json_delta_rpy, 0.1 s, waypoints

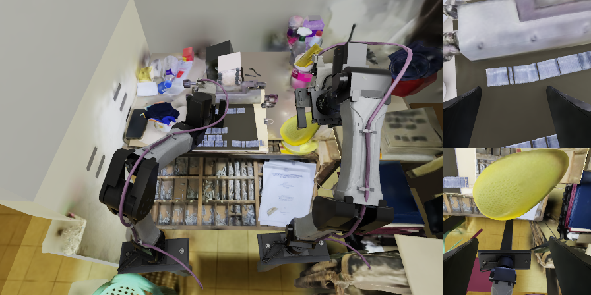R 273 -269 195, 47 0 -88, 2 -100 1, 87. L 460 34 32, 87 -19 -45, -22 -97 -2, 82. Camera -118 6 745, 51 -2 -86, -5 -100 -1

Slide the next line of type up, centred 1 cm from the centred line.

{"right": {"position": {"x": 0.1, "y": 0.0, "z": 0.2}, "rotation": {"roll": 0.0, "pitch": -0.1, "yaw": 0.0}}, "left": {"position": {"x": -71.7, "y": 66.0, "z": 16.0}, "rotation": {"roll": 1.6, "pitch": 7.1, "yaw": -2.1}, "grip": 0.96}}
